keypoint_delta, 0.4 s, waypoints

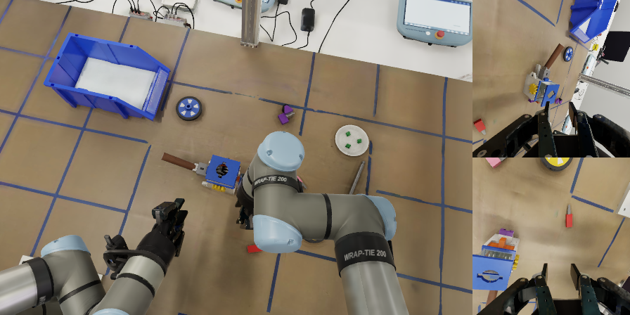R 12 786 106, -22 95 -21, 6 -20 -98, 41. L -130 725 108, 23 62 75, -12 -75 65, 34. Camera 972, 0 95 31, 100 0 0

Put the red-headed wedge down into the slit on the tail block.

R510508463518503521521511511 L500500500501503497500497503
